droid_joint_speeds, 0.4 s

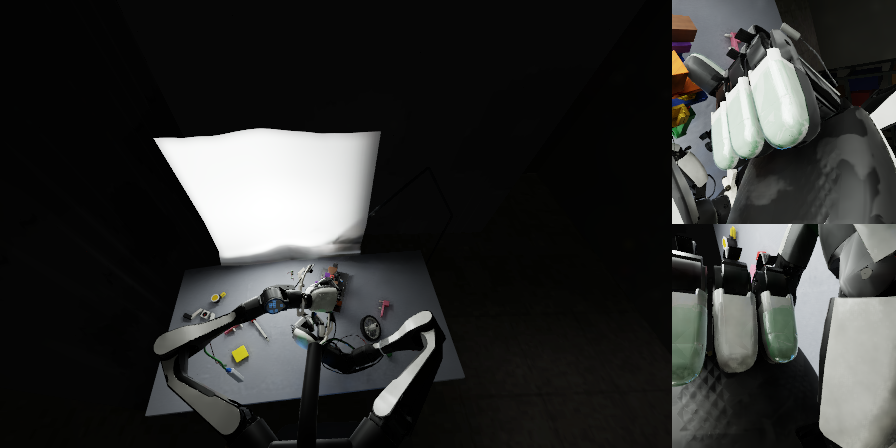R joints -42 -81 34 44 42 155, 340 34 125, 56 -2 -83, -10 -99 -4, 8, tips 44 87 62, 47 56 70, 19 76 -1, 32 72 -13, 47 73 -29. L joints -7 -61 42 157 -33 -25, 400 -15 274, 57 -6 -82, -16 -99 -4, 14, tips 15 -91 64, 20 -53 70, 9 -76 -4, 27 -74 -14, 44 -77 -30. Camera -43 -41 1200, 63 -2 -78, -2 -100 1

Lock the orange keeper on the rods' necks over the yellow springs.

[0.01, 0.01, 0.00, -0.01, -0.01, 0.01, 1.00, 0.000, 0.000, 0.000, 0.000, 0.000, 0.000, 0.000, 0.000, 0.000, 0.000, 0.000, 0.000, 0.000, 0.000, 0.000, 0.00, 0.00, 0.00, -0.01, 0.01, 0.01, 1.00, 0.000, 0.000, 0.000, 0.000, 0.000, 0.000, 0.000, 0.000, 0.000, 0.000, 0.000, 0.000, 0.000, 0.000, 0.000]
